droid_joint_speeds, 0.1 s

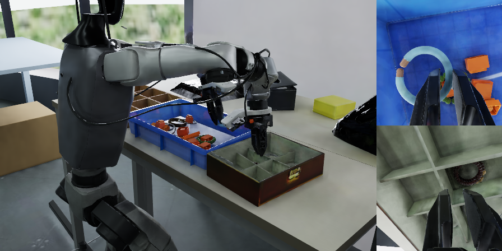R joints -92 -71 102 31 -16 -56 59, 271 -292 60, -4 -19 -98, 43 88 -19, 13. L joints -94 3 -68 41 -23 51 -61, 300 -114 82, -2 -38 -93, -100 10 -2, 10. Camera -386 -800 454, 59 71 -37, 77 -64 0

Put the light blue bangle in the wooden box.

[-0.27, -0.11, 0.02, 0.04, 0.35, -0.21, 0.40, 0.84, -0.03, 0.05, 0.02, -0.04, 0.00, -0.01, -0.02, 1.00]
